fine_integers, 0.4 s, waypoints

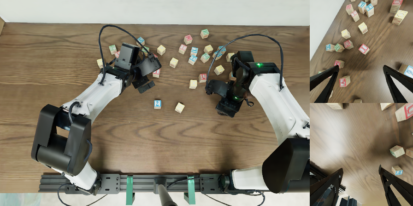R 289 -248 114, -3 -2 -100, 87 -50 -2, 79. L 433 61 100, 49 -37 -79, -83 -49 -27, 100. Camera 63 34 787, 32 -2 -95, 0 -100 2
28869,-24837,11399,27166,15708,-567,7920,43296,6132,10029,24706,-15492,9925,10035

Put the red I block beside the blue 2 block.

28286,-24843,12173,27161,15816,-218,8010,45379,3673,9434,22481,-19928,7169,6210
